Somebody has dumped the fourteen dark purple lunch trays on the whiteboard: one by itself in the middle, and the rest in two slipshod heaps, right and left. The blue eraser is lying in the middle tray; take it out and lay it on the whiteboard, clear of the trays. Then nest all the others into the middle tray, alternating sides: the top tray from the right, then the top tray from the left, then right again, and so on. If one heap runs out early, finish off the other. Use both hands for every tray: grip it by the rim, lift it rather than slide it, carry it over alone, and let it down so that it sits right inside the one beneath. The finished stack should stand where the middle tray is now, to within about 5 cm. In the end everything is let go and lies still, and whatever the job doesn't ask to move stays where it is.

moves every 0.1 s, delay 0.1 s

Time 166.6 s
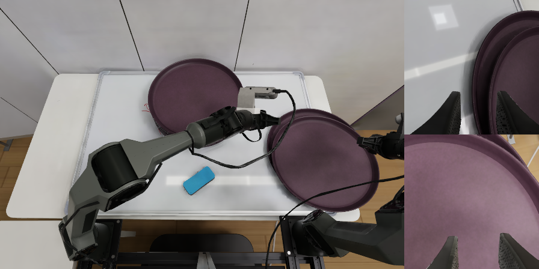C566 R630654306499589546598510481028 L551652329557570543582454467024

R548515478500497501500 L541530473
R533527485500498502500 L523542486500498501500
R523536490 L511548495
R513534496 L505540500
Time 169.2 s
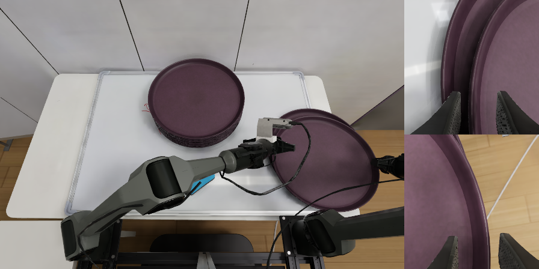C566 R648675299495589546598513485028 L566678321554571545584455470024

R500509503 L504509503
R499509504 L504509503
R499506503 L503507503
R500503502 L502504502
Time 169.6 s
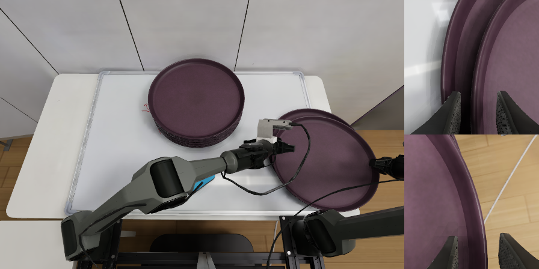C566 R648677299496589546598513484028 L566680321554571545584455470024

R499501502 L502502502
R499500502500500500490 L502501502500500500491
R499500502500500500490 L501501502500500500491
R499500502500500500495 L501501502500500500495
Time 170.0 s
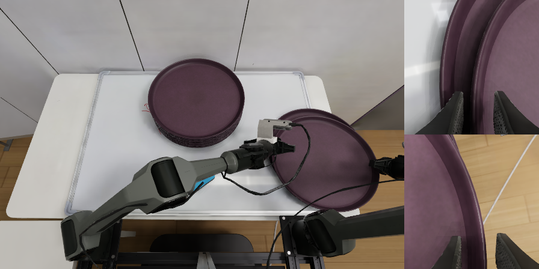C566 R648678299496589546598513484021 L567680321554570546584455470018

R499500502 L500502501
R499500502 L500502501
hold
R499500501500500500481 L499500501500500500485
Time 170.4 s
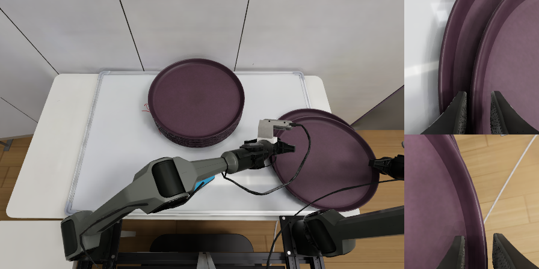C566 R648678299496589546598513485019 L567681321554570545584455470015

R500499500500500500481 L499500501500500500485
R499500500500500500490 L500499500500500500495
R500500500500500500490 L501499499500501500495
R500500500500500500490 L501499499500501500495
hold
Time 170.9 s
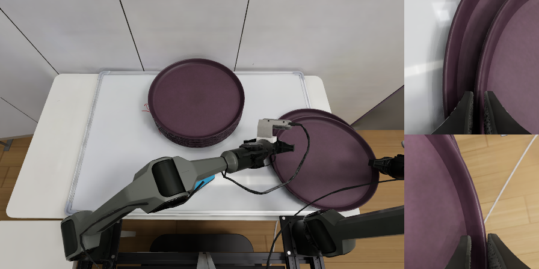C566 R648678300496589546598513484011 L567681322554571545584455470006

hold
hold
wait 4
R500492500 L501491499
R500484500 L500484499
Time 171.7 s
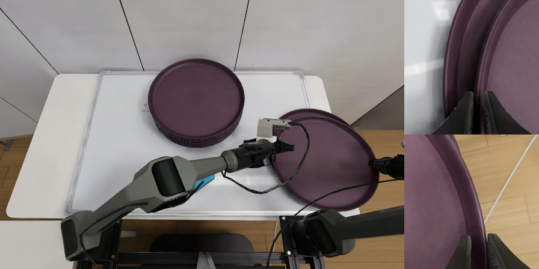C566 R648678300496589546598513484011 L567681322554571545584455470006

R500472499501499501490 L500469499502500501495
R500460500503499501490 L500454499504500501495
R499451501505499502490 L499440500506500502495
R498448500506499502490 L499434500507501503495
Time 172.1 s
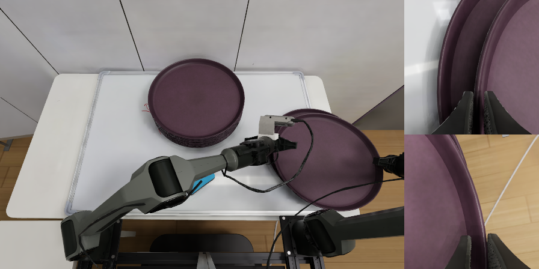C566 R648672300495588547598514484011 L566674322553571546585456470006

R495452500505500502490 L496441501505501503495
R492457501503500501490 L493450502504501502495
R480467507 L482463508
R470473513501501500490 L471473515502502500495
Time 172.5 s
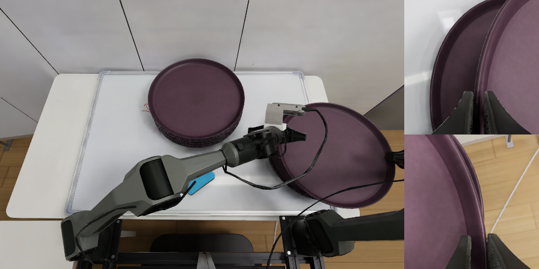C566 R646659300493586551597518484011 L565658323552571548586460467006

R455482521 L457482526502503500495
R446489526501502499490 L449489533502504499495
R442493528501503499490 L445493537503504499495
R441494529502504499490 L444493538503504499495
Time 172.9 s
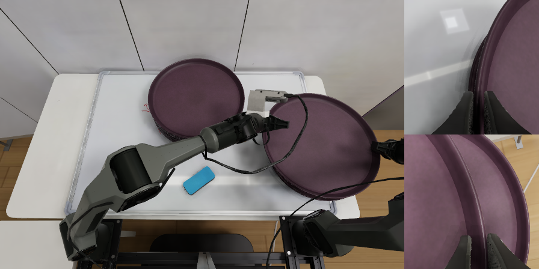C566 R631655306493586550597518482011 L550654331552571547585460466006

R445493526502505499490 L448492536503505499495
R450493524502505499490 L452492534503505499495
R455493521502504498490 L457493530503505499495
R458493520502504498490 L461493528503504499495
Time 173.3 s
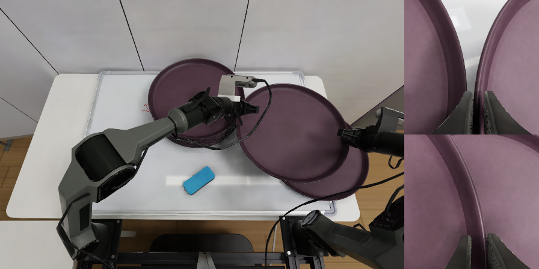C566 R611655314494586550596519478011 L532654343554572544584460463006

R459492521502504498490 L462492527503504499495
R459492521503504499490 L462492527504504499495
R460492520503504499490 L463492526503504500495
R462493519503504499490 L464492523503504500495
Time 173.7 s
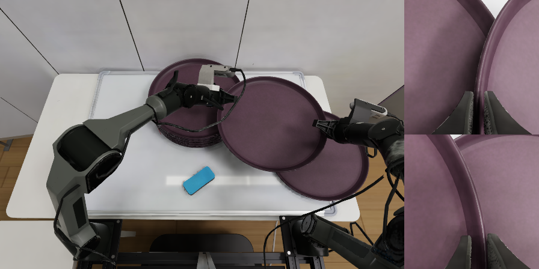C566 R596654321497586550595518474010 L518654353556571543582460460006

R464492519503503499490 L466492522502504500495
R465492519503503499490 L467491521503504500495
R465492520503503499490 L467491521502504500495
R464491522503503500490 L466490523503504500495
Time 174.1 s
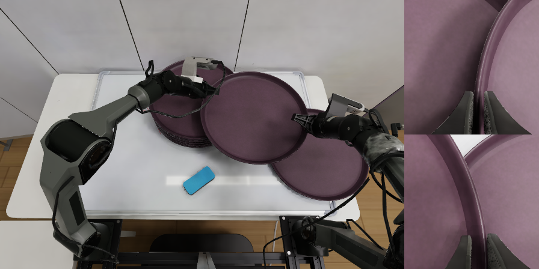C566 R583654325499587550594518471010 L506654360557572541581460457006

R462491525503503500490 L464490525503504499495
R459492526503503499490 L462492526502504499495
R452492528503503499490 L455492529502504500495
R447493529502503499490 L450492531501504500495
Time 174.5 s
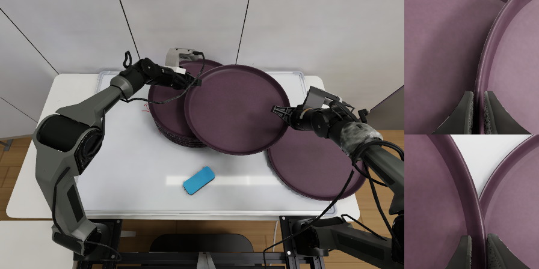C566 R568654331500586551593519468010 L493654369558571540580461454006

R443492531502503500490 L445493532501504500495
R442492533502503499490 L443494532501504500495
R447495531 L447496528501503500495
R453497528 L453498524501503499495
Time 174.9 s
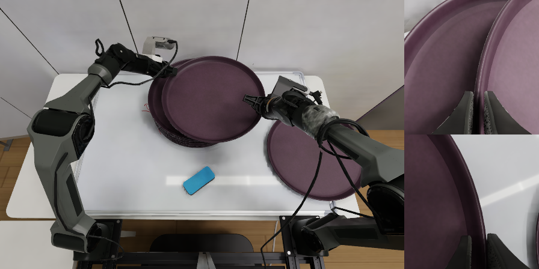C566 R548654341501586551592519466010 L474654380559571539578461452006

R469505521 L468507516
R481512516 L480514510
R493515511 L492516504
R499514508 L498514502
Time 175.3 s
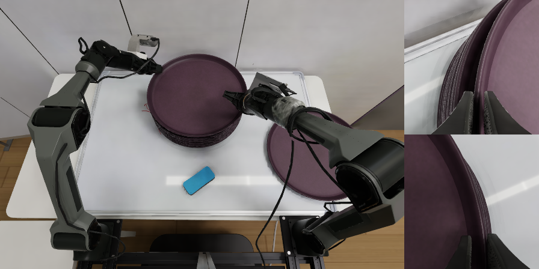C566 R536659346502586550592519465010 L462659386560571538578461451006

R502506507 L501505500
R504501506 L502499499
R504497506 L502496498
R504496506 L502495498
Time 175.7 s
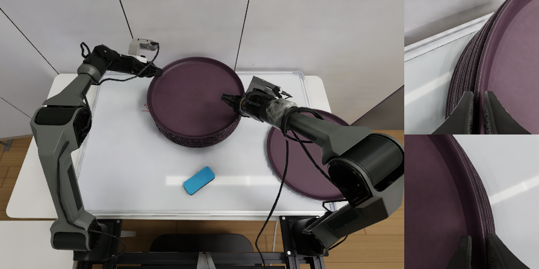C566 R536662346502586551592519465010 L461662386560571538578461451006

R504496505 L502495498
R503495505 L502495498
R503496504 L502495498
R502497504 L501496498
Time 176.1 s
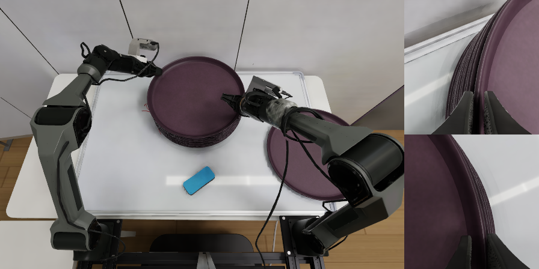C566 R536662347502586551592519465010 L461662387560570539578461451006

R502497503 L501496498
R502497502 L501497498
R502498502 L501498498
R501499502 L501498498
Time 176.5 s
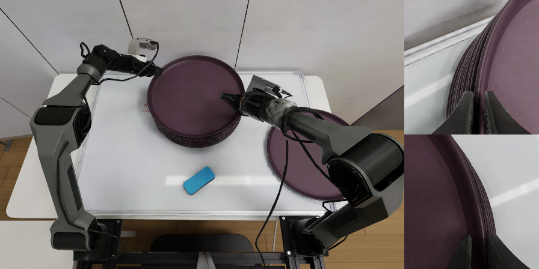C566 R536662347502585552592519465010 L461662387560570539578461451006

R501499501 L501499498
L502500498
L502500498
L502500498
L502500498
L502500498
L501500498
L501500498
L501500498
hold
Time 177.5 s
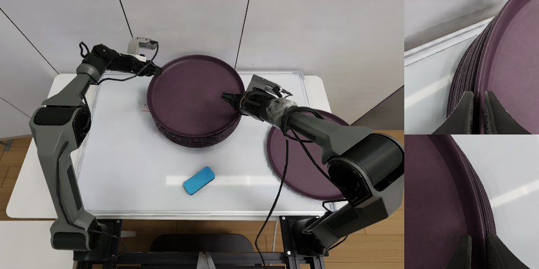C566 R536662347502585552592519466010 L461661387560570539578461451006

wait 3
R500500500499500501520 L501500499500500501520
R500500500499500501520 L501500499500500501520
R499500499500500501514 L500501501500499500513
R496502496 L496505506499496499500
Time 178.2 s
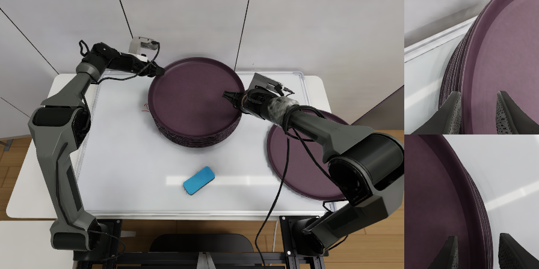C566 R537661349503585553592518466028 L463659385561570536575462446024

R496503496 L491509508499494499500
R497503496 L491508507498495499500
R497502497 L494507506499496500500
R497502497 L495506505499496500500
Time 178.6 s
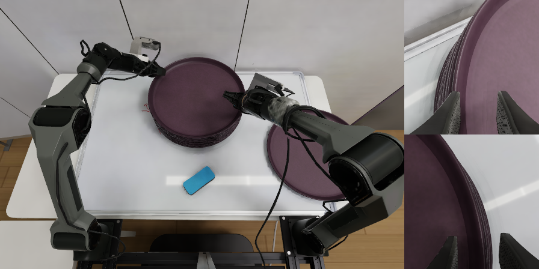C566 R538661348503585553592518465029 L464659385562570536575461447024

R497501498 L496503504
R498500499 L497502504
L497503503
L497503502
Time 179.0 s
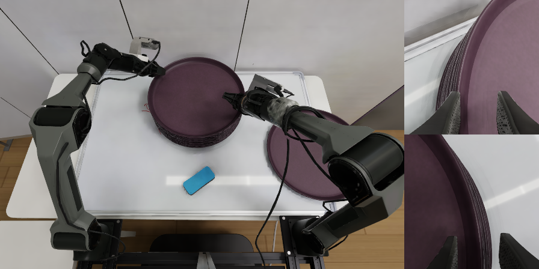C566 R537662348503585552592518465029 L463660385561570537576461449024

L499502500
L502500498
L502498498
L502497498
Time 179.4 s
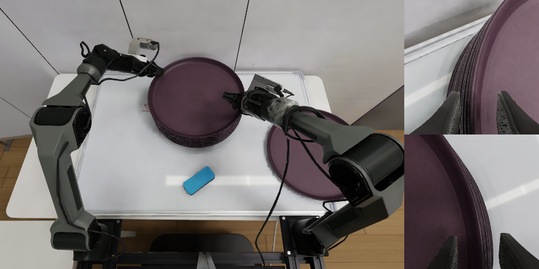C566 R537662348503585552592518465029 L462661386560570538578461450024

L502497498
L502497498
L502497498
L502497498
L501498499
L501498499
L501498500
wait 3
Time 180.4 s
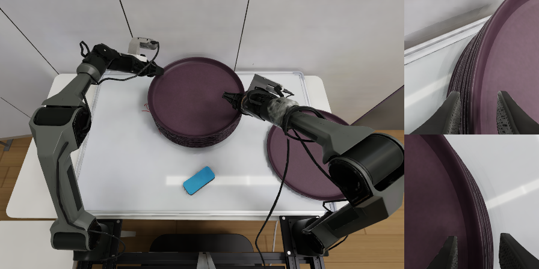C566 R537662348503585552592518465029 L462661386560570539578462450024

R500491498 L498490498
R500481496 L496481496
R508475491 L502475490
R517474488 L507472486
R539482483 L528481476
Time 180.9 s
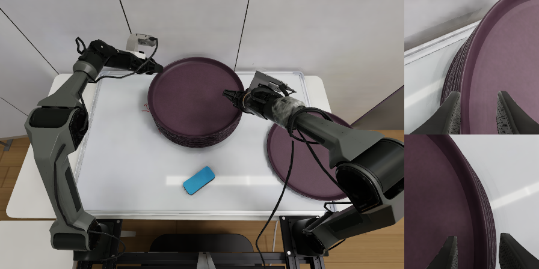C566 R537655346501584553592520467029 L462655385560570539577462449024

R557491478498500498500 L548491468499499499500
R572499476498499497500 L564500463499497499500
R576502477500497498500 L569502463500495498500
R571502479501496498500 L564501467500493498500
